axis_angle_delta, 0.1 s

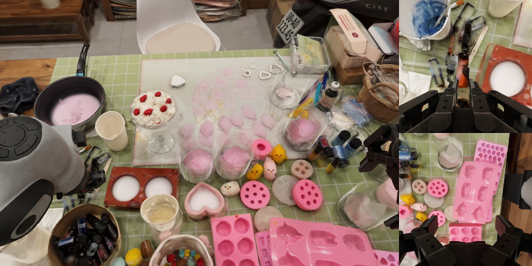R 322 -296 299, -4 -1 -100, -100 -2 4, 85. L 453 256 96, 18 9 -98, 18 -98 -5, 15. Camera 186 0 721, 54 -4 -84, -7 -100 0

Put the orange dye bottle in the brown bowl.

left position: -2.9 -1.0 1.4; rotation: 0.31 0.65 0.70 6.5; gripper: 0.0
